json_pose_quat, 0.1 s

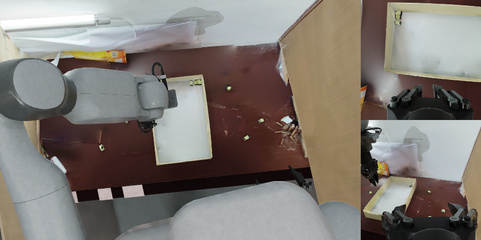R 125 -219 222, 85 13 -51, 14 -99 -2, 89. L 367 54 88, 8 2 -100, -100 3 -8, 24. Camera 123 16 1340, 16 -4 -99, -23 -97 0
{"right": {"position": [0.125, -0.219, 0.222], "rotation": [0.044, -0.866, -0.053, -0.495], "gripper": 0.089}, "left": {"position": [0.367, 0.054, 0.088], "rotation": [0.037, -0.695, 0.718, -0.020], "gripper": 0.024}}

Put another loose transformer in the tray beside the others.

{"left": {"position": [0.359, 0.084, 0.089], "rotation": [0.029, -0.640, 0.768, 0.002]}}
